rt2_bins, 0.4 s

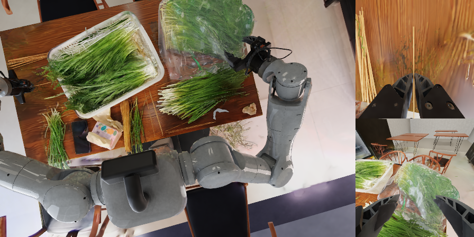R 358 -403 268, 75 31 -58, 39 -92 1, 79. L 464 521 30, 17 -8 -98, -99 -1 -17, 1. Camera 131 -125 1019, 2 -1 -100, -23 -97 0

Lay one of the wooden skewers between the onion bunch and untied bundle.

0 128 128 128 128 128 128 0 128 128 122 128 128 128 215
